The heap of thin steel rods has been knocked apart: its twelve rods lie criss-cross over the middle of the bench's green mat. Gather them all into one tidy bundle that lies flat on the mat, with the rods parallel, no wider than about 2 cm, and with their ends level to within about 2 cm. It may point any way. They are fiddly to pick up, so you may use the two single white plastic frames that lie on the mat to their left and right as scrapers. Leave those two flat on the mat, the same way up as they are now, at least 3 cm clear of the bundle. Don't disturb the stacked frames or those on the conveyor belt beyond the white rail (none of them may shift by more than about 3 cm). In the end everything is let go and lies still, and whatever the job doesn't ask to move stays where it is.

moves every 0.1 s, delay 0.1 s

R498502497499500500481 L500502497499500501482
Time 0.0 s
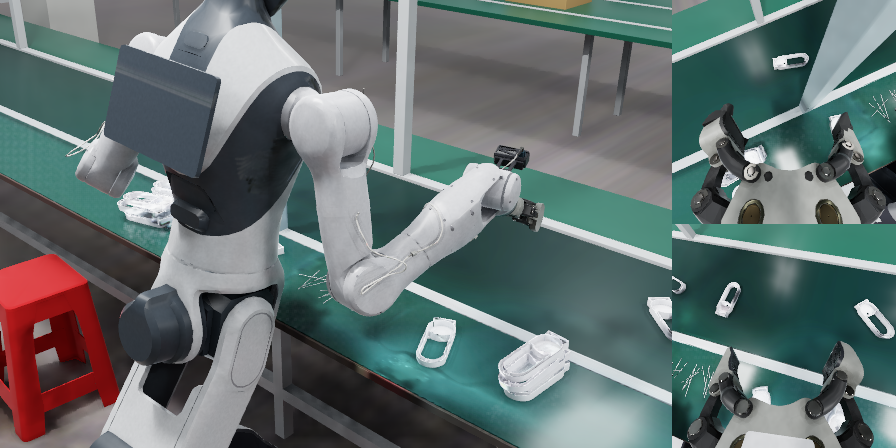C526 R600692661537555575589501455121e513685575 L439683775574557536540506408121e375672679

R495504494498499501482 L500504493499499502482
R484512481494498502472 L502514479497498506472
R476519469490498503481 L503524466494498509481e484491474
R469528461486497505471 L504532455492497511472e481487469
R465532458485496506480 L503539450491497514480
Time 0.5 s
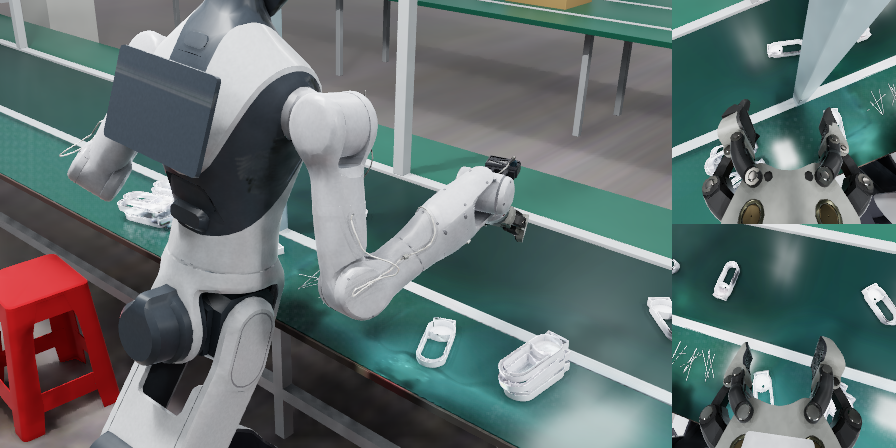C526 R590699650531566568591500458078e509683567 L440692764564568535544505410079e373671672

R465535458484496506472e486483457 L505542450490497513471
R467537459484496506481e490480456 L505542453490497513480
R468540461483495505472 L504544456490497513472e498495481
R469541463484496506480 L505545458490497513481e497495487
R470542467485496506489e498482474 L504548459490497513489
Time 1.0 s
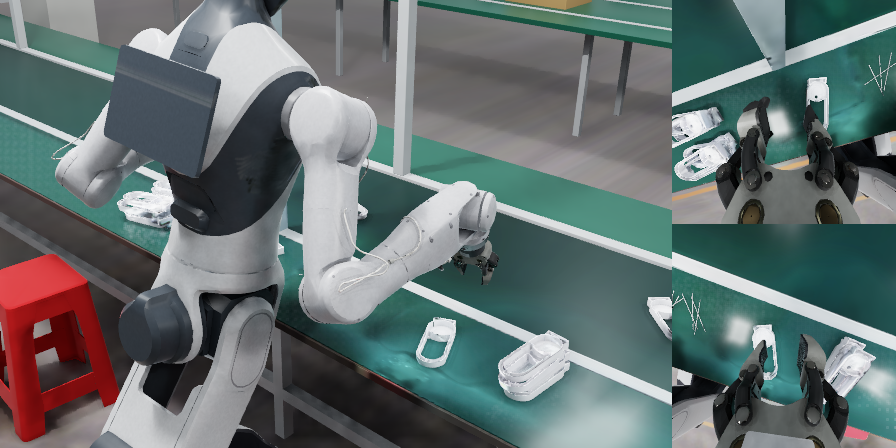C526 R574718630519585548594499465034e503676552 L440714741541587526550503413035e372669660

R473543468484495506500e505481474 L505548462490497512500
R477541471484495506500 L504546467490497511500
R481536477487497505500 L505541474492497510500e504504506
R488523487493498503500 L504526484495498506500e499501509
R493512493496499502500e513490489 L502513491498501503500
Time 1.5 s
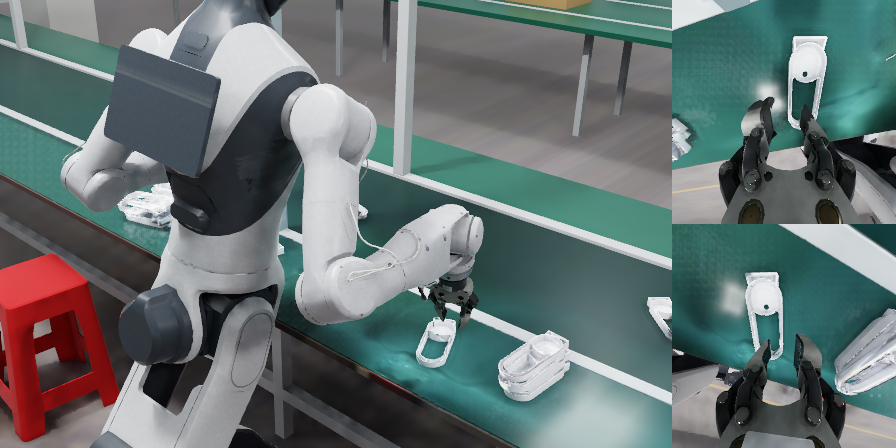C526 R563736618508595529596500471033e503671545 L442735727523596515555500416033e374670658

R498505497e513491490 L500505498
R500502497
hold
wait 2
R499511499496500501500 L499510499497500505500
R497521498492500503500 L498520497494500509500
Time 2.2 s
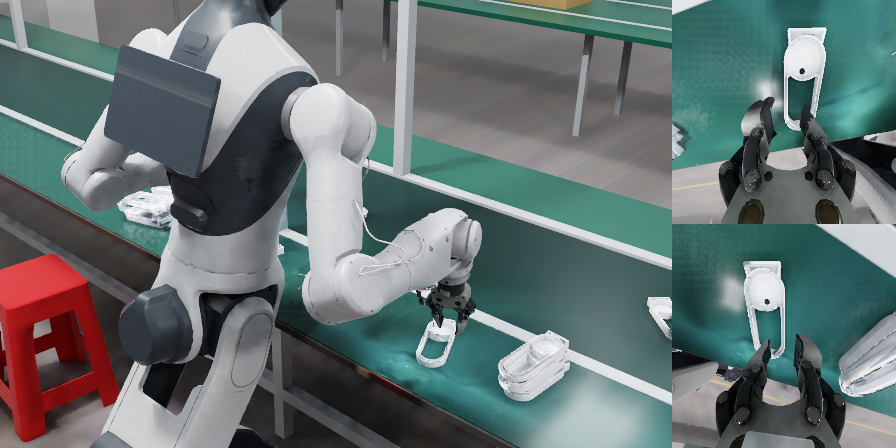C526 R562739617507597525596500471033e507669543 L441738726519597513554501416033e375671661

R497526499490501503500 L500526497492501510500
R499528500490501503500e526504511 L500528497491501511500e511510531
R499520502493500503500e526499505 L501520499495501508500e504505528
R502510499495499501500 L501511501498502504500
R501504501498500500467 L501505500499500502467
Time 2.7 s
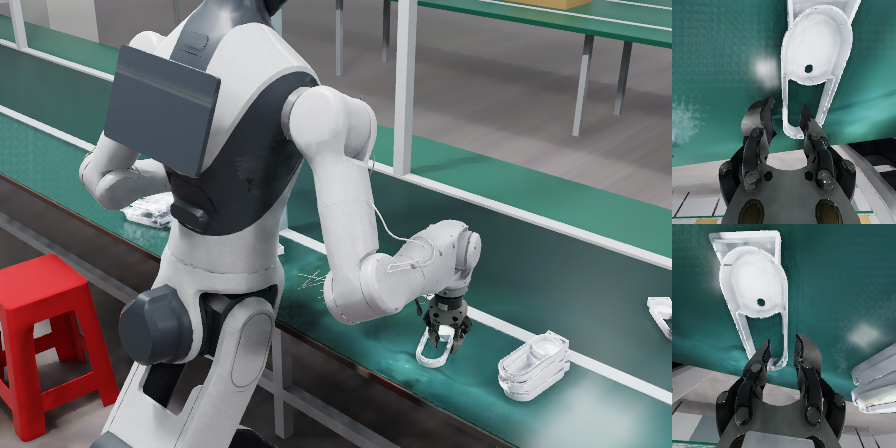C526 R561750616502599511595501470033e515671547 L441749725504600503553500415033e379675671

R499502503499501500467 L501501499499499501467
R488499511499508500481e506500503 L507499495499496501481e499500509
R478498520498515500495e503505508 L512499492499493502500e503501510
R468498529497516500495 L518498488499493503500
R462498537498519500495 L523499485499491504500
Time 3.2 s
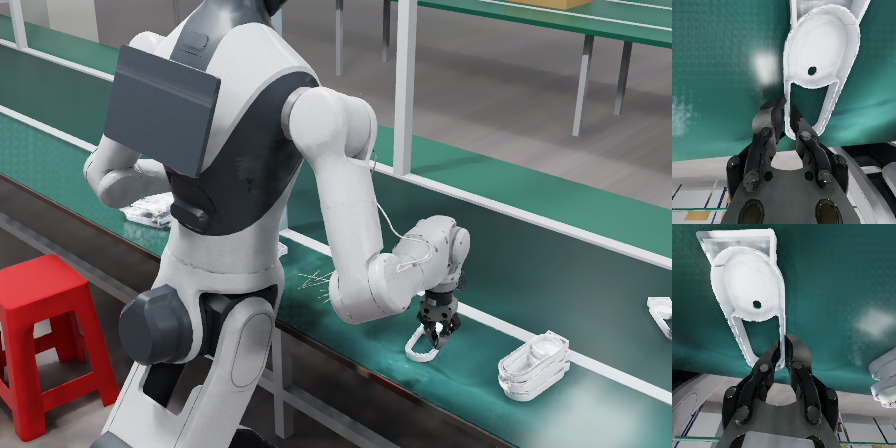C526 R554750621505600505587498452006e517674551 L444749723500600502561502421005e381675676

R457499541499515501514 L527500480499492502514
R457499541500511502500e512509523 L527500480499496501505
R460499539502504502500e527502517 L529500475e502498532
R469499532501497500492 L532500473499503500500
R473500530501495501490 L533500473498506499500
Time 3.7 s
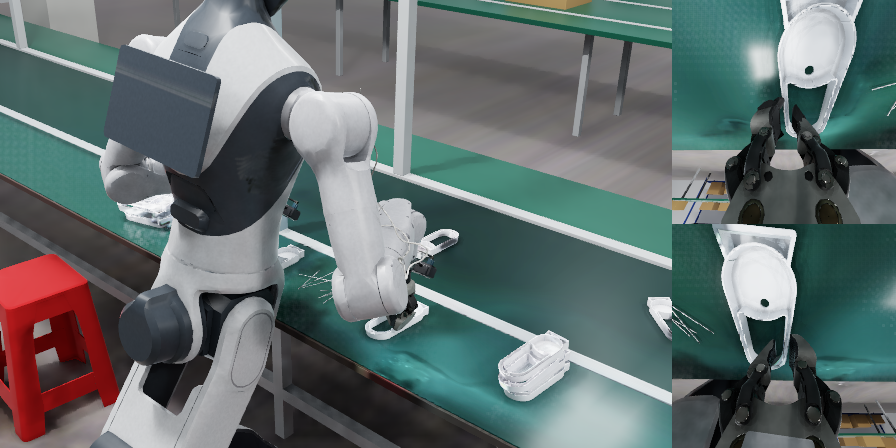C526 R533750640503600503578499437015e519679564 L459749711498600500568502427010e386676686

R477500529501493500494 L530500478499507499500
R487499530500481500500e528499527 L529500489500519500500
R495499532500469500500e531497531 L531501496500531500500e525498532
R502499530501471498500 L529500501501529500500
R497499528501477499500 L527500498501524500500
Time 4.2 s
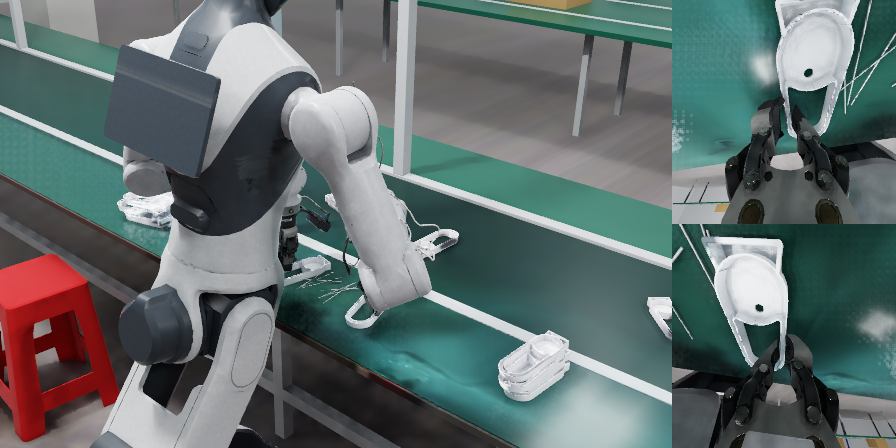C526 R527750655501600504595500470008e529680575 L474749705498600501536501407010e396677696

R488499522501488500500 L521500489500513500500
R484499515e508499517 L515500484e513499509
R479500508500504501500e507498511 L508500479499495500500e507499506
R482500504500508500500 L505500480499491499500
R476500498502520501500 L500500474499481497500
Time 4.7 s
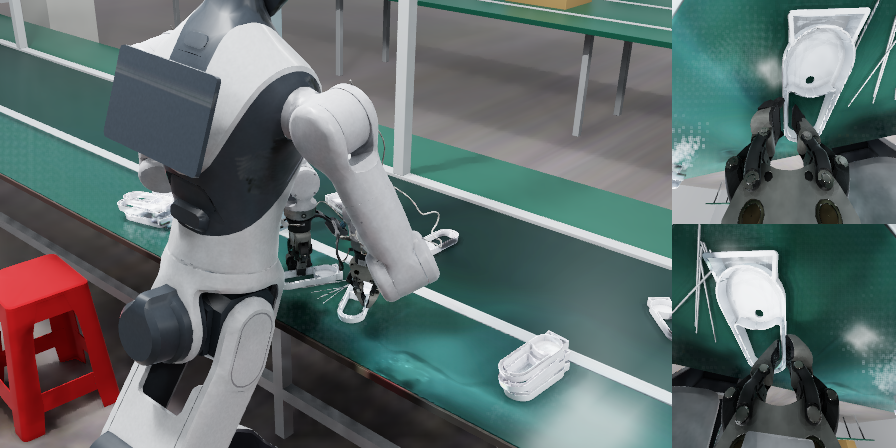C526 R520750661501600505596500473008e530681581 L481749698499600500534501406010e401677698

R469500493504530501500 L496500467499471496500
R466501491505531500500e470508482 L494501465500469495500e482505469
R466501492506530499500e452511480 L495501467502469494500e482505460
R472500496505520499500 L498501473503480494500
R475501499504512500500 L501500478502489495500
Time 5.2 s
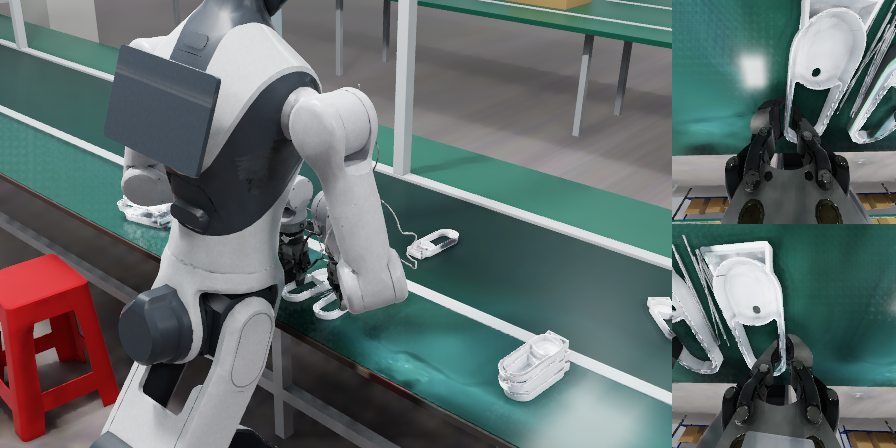C526 R506751658509599512571502430008e516684576 L479750684508600506576498435010e395680684

R489500504504501498500e463502492 L504500490503500496500e495501471
R494500505503492499500e477500493 L506500496504509496500e496500475
R501500504502494499500 L503500501502505498500
R505500501501498500500 L500500503499502499500
R511499499e487499496 L498500510
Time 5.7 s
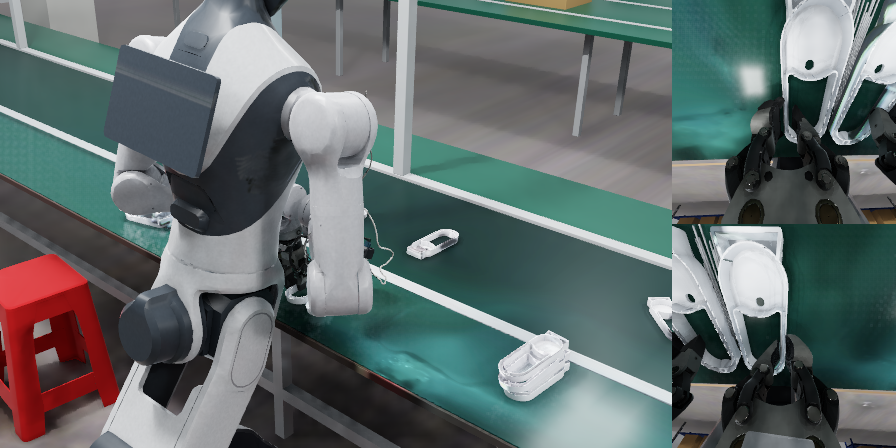C526 R504751660511598517574504433008e503685573 L481750682513599510572497430010e393680675

R518499497e485499495 L495499517e497499491
R513500496500501501492 L495499517501500500490e498500488
R512500497500501500492 L495500510499499500490
R507499499500501500494 L498500505499499500495
R504499500500500500494e493500499 L498500503500499501495
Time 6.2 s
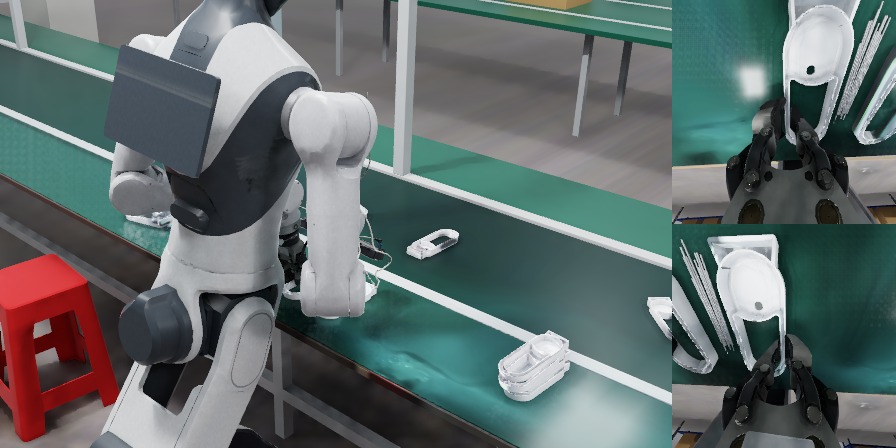C526 R510751658511598517574503433006e501685571 L479750689514599510572497430006e391680674

R501499501501500500494e492500500 L499500500500500501495
hold
hold
hold
hold
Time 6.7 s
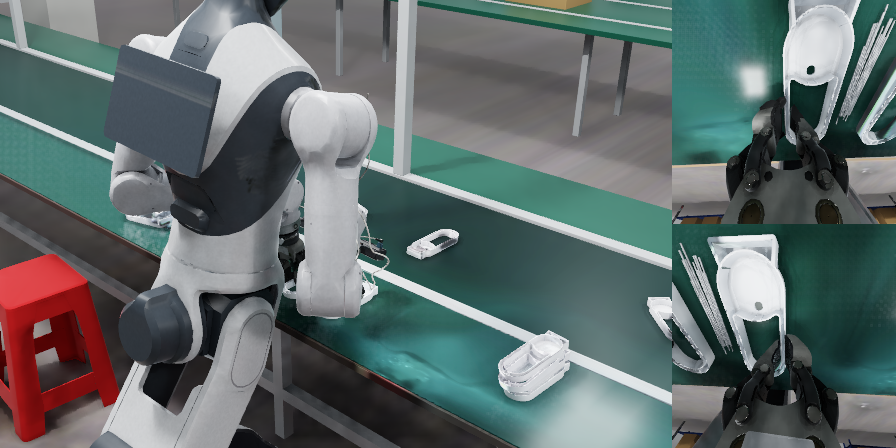C526 R511751659511598518574504433006e501685572 L479750689513599510572498430006e391680674

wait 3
R502496502500498500494 L499496497
R504493505 L497492495
R512492514500489499494 L494491492500506499495
R516492521500480499494 L491493489500511499495
R523495527500473499495e531503523 L491496489500522500495e486494509
R525498530500468499495e536500527 L492498490501531500495e487494519
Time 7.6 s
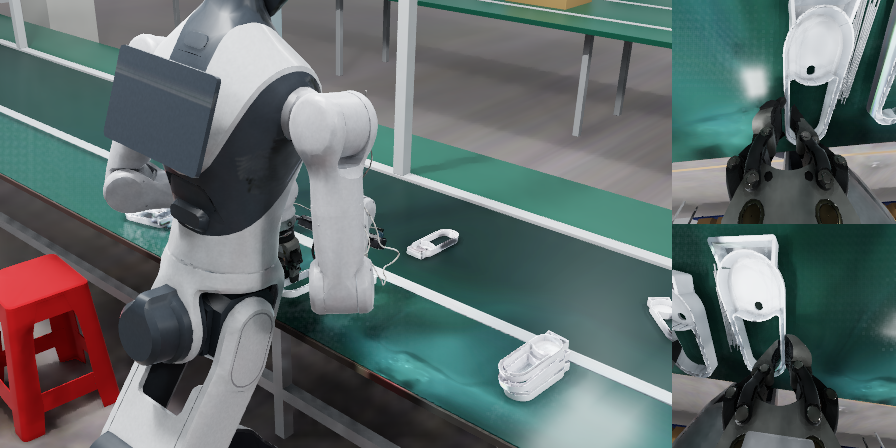C526 R515748667504598520590505458006e509685578 L476747684515599506557497418006e388678677

R526498532500467498495 L494498492501534500495
R525498532500465498495 L497498493501537499495
R522499533500465499495 L500498493501538499495
R521499534500466498495 L502498492501538500495
R517498535500466498495e537482541 L505498491501537500495
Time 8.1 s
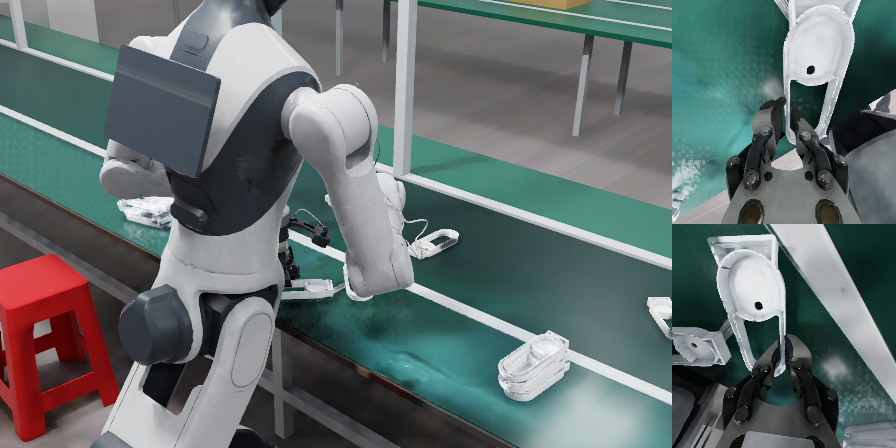C526 R526748683491598518597505522006e525682595 L474746678516599495490497401006e386676690

R513497536501465499495e535478544 L506499491501537499495
R516498533500467498495 L507499490501536499495
R512498532500470498495 L508499491501534500495
R506501526500479499495 L508502494500524500495e520498521
R504504518500488499495e512481526 L508505497500515499495e516497517
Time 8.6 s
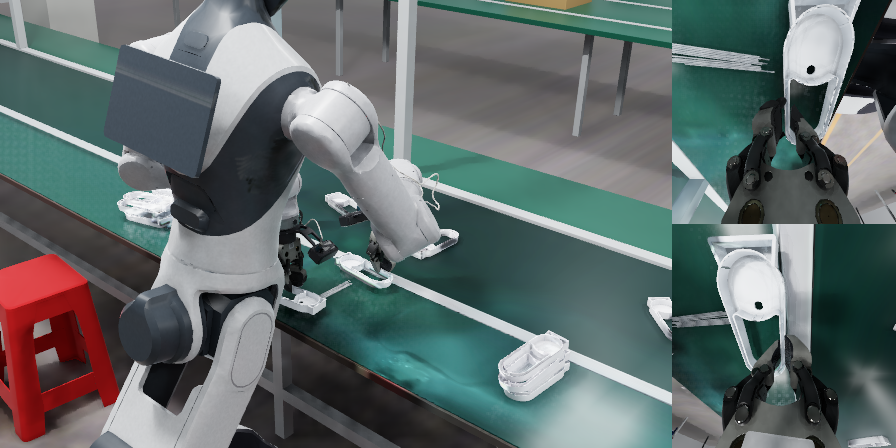C526 R530747700483598512570504571006e537674613 L477746672510599487435497424006e394675700

R503507508500494499514e512485515 L504507501501507500514
R507508502 L502508501
R503506496 L503505502
R497502494499500500491 L504502503500500499492e504497509
R493502490499500500490e509497494 L507500506500500499491e507496511
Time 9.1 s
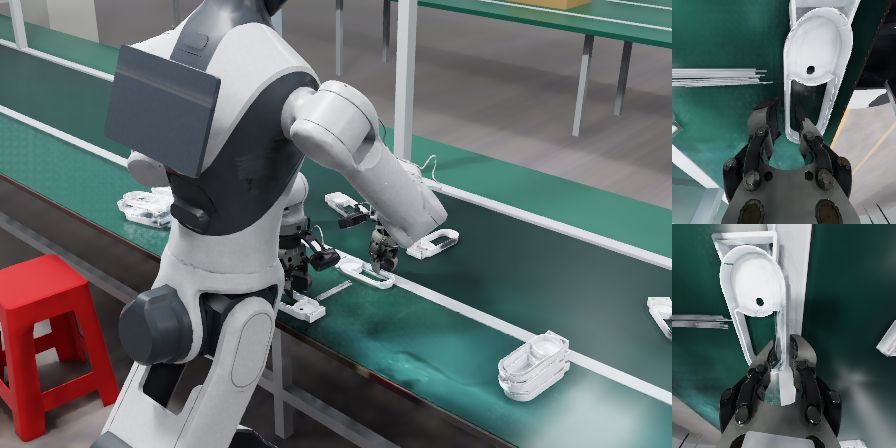C526 R529749701483598511566503575014e540670617 L479749673510599487431497428015e398674704

R491503487499500500494e511497491 L507500510500501500495
R494502487 L508501510
R494502488 L509500509
R494502490 L507500506
R497502493 L505499504
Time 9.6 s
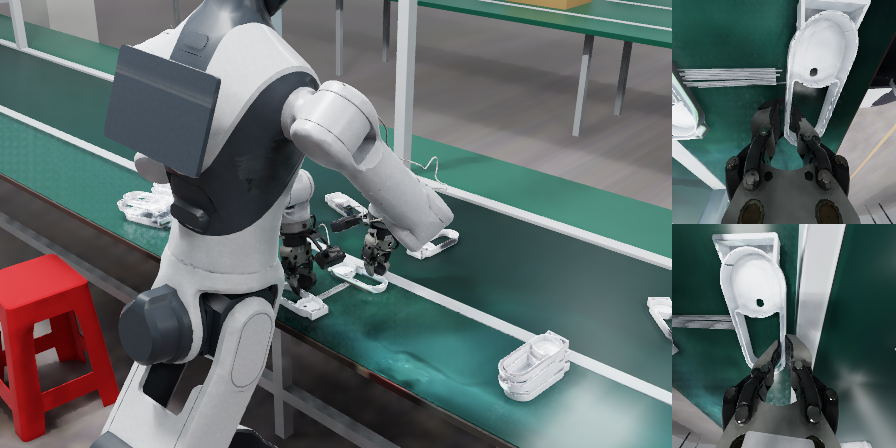C526 R525750696482598511566504575006e542670614 L482750677509599487430497429009e401673707

R502502499e506495501 L501499499e502496508
R505502503e507493505 L498499496e500495508
R509501505500501499493 L495500495500500499491
R508500505500501499493 L495499494500500499491
R504500503500500499494 L496500496500500500495
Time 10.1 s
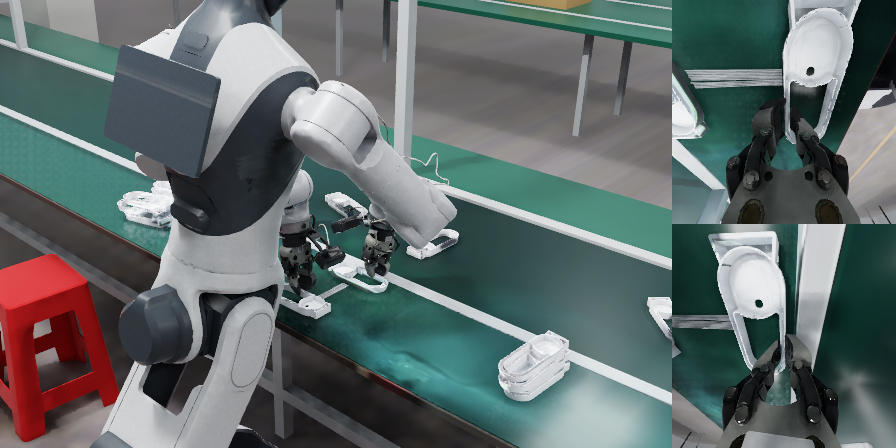C526 R526750697482598511567504574006e543668615 L481749675510599487430498428006e401672708

R502500501500500500494 L499500498500500500495
R501500500500500500494 L500500500500500500495
hold
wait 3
R503499501 L498497499
R505497502 L497495499500499500495
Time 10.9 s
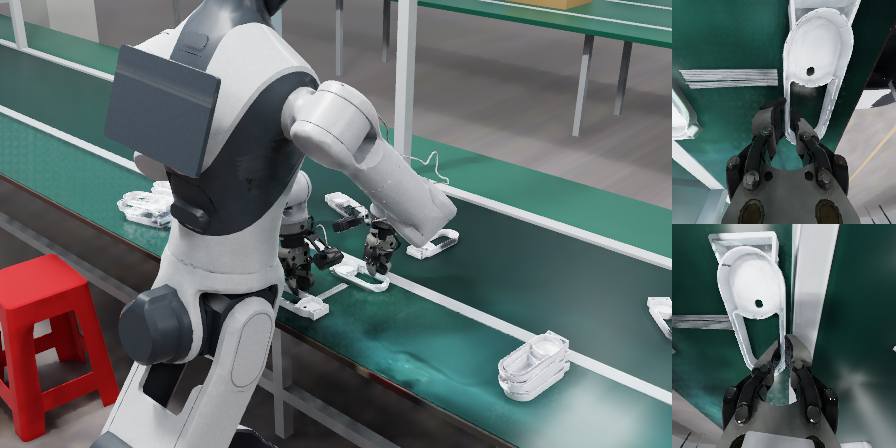C526 R527750698483598511567504574006e544669614 L480749675510599487430498429006e400672708

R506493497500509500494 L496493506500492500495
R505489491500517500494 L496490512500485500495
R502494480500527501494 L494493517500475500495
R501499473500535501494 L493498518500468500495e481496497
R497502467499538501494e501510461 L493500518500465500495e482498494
